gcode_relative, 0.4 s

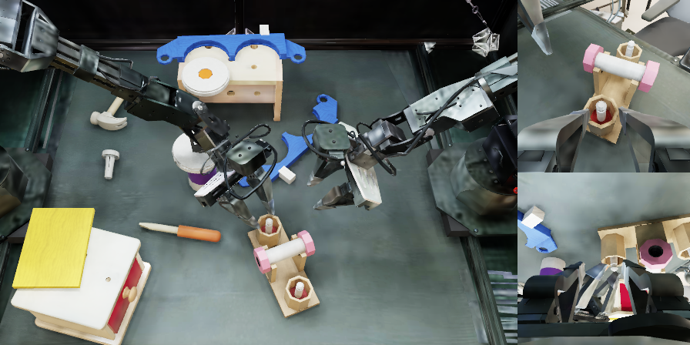R -53 -133 110, -10 64 -76, -99 -15 0, 39. L -75 -40 72, -56 -55 -61, -71 71 1, 32. Camera -500 -11 857, 55 -3 -84, -2 -100 2

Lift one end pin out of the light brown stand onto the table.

T1 G91 G1 X0.0 Y0.0 Z0.0 A0.0 B0.0 C0.0 S40.1
T2 G91 G1 X-0.9 Y-1.4 Z-12.1 A-0.2 B0.1 C0.0 S32.2
